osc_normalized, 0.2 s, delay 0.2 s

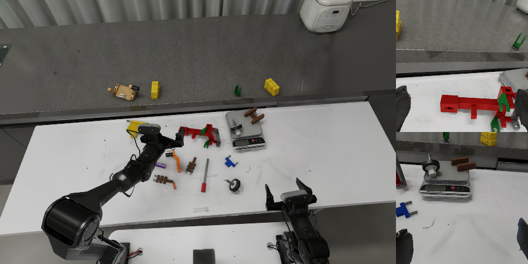R 177 -280 127, 94 8 -33, 11 -99 8, 99. L 392 105 179, 87 -36 -33, -30 -93 22, 99. Camera -98 10 933, 53 -1 -85, -5 -100 -2

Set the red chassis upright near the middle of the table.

[0.000, 0.000, 0.000, 0.000, 0.000, 0.000, -1.00, 0.041, -0.107, -0.099, -0.013, 0.023, -0.031, -1.00]
